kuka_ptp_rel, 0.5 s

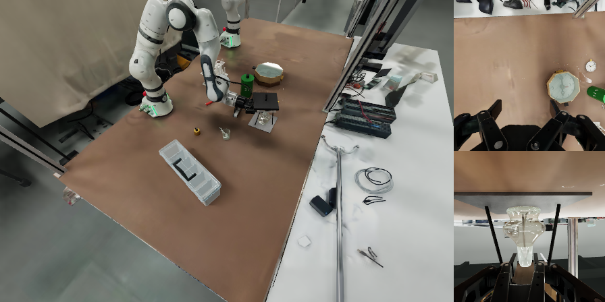R joints 32 34 -5 -133 -156 106 -2, 628 -297 99, 99 10 -7, -10 100 0, 34. L joints -8 6 -5 -88 -1 96 -7, 587 395 444, 3 -5 -100, -7 -100 5, 88. Camera 852 -1125 857, -29 49 -82, 88 48 -2

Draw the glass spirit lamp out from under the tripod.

R: PTP_REL {A1 1.28, A2 0.40, A3 -1.38, A4 0.91, A5 0.20, A6 0.85, A7 0.47}
R: GRIP(31.0)
